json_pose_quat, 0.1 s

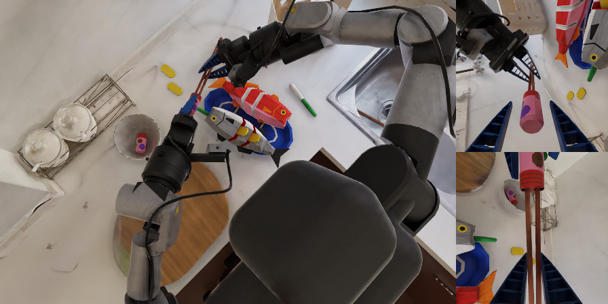R 470 -209 345, 46 73 -50, 70 5 71, 17. L 410 -114 398, 43 -82 -38, -9 37 -92, 54. Camera 141 30 1240, 15 -15 -98, -70 -71 0
{"right": {"position": [0.470, -0.209, 0.345], "rotation": [0.011, -0.478, -0.723, -0.499], "gripper": 0.017}, "left": {"position": [0.410, -0.114, 0.398], "rotation": [0.159, -0.163, 0.813, -0.536], "gripper": 0.054}}

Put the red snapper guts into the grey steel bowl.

{"right": {"gripper": 0.009}, "left": {"position": [0.412, -0.116, 0.395], "rotation": [0.159, -0.163, 0.813, -0.535]}}
